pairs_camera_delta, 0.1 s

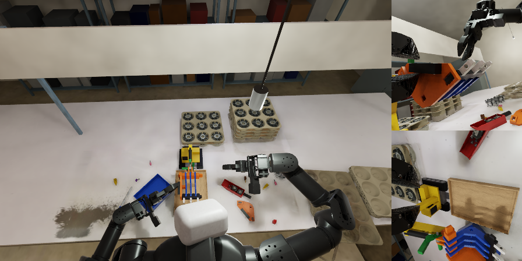R 168 207 1053, -51 22 83, -86 -12 -50, 30. L -99 300 1059, 86 -48 19, -1 36 93, 23. Camera 1258, 0 -64 -77

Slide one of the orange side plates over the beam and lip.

R: position x=+0 y=+0 z=+0 grip=+1 | L: position x=-3 y=+2 z=+0 rotation rx=-0.2 ry=+0.0 rz=+0.1 grip=+8
